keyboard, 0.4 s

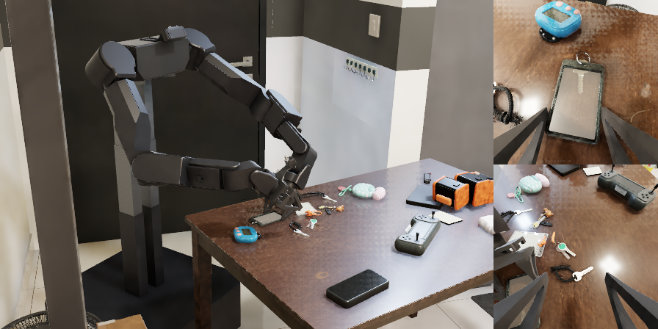R 137 699 1588, 72 64 27, 36 -1 -93, 74. L 90 789 1701, -47 72 -52, -74 1 67, 70. Camera 802, 0 34 94, 100 0 0

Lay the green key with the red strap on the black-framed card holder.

R> d16 r1 w20 L> d4 r46 w21 i1 x14
